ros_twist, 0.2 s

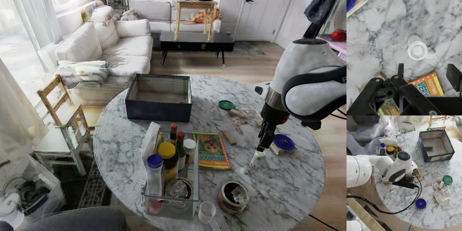R 506 -78 135, -2 -2 -100, -46 89 -1, 64. Camera 369 454 597, 59 -51 -63, -63 -78 5

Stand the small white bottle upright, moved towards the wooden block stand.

twist: {linear: {x: -0.008, y: -0.029, z: -0.006}, angular: {x: -0.01, y: -0.01, z: -0.03}}
gripper: {position: 0.064}
